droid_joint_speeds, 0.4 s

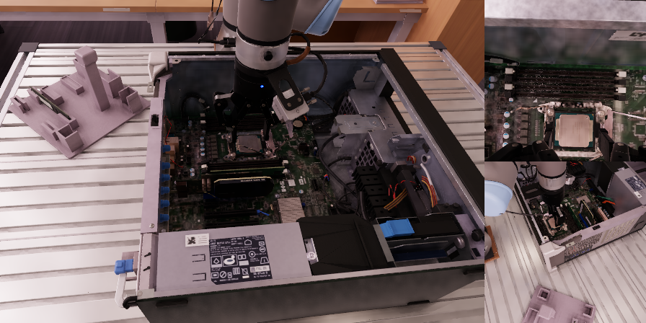R joints 61 -100 144 -132 -91 -29, 328 -31 33, 0 0 -100, 0 100 0, 58. Camera 738 -127 483, -60 13 -79, 12 99 7

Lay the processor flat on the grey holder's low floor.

[0.00, 0.04, 0.02, -0.06, 0.00, 0.00, 0.34]
